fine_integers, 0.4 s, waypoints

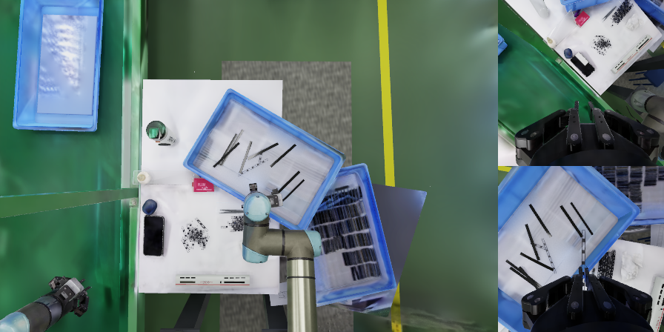R 627 -97 155, 0 0 -100, -99 -16 0, 7. L 369 440 349, 0 1 -100, -72 -70 0, 23. Camera 707 -73 1323, 4 0 -100, 0 -100 0
62652,-9725,15495,23845,-20393,27,678,36886,43955,34912,-28874,12207,74,2288

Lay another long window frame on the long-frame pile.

52558,-5584,14290,22978,-21351,-4,644,36892,43952,34915,-28877,12209,76,2272
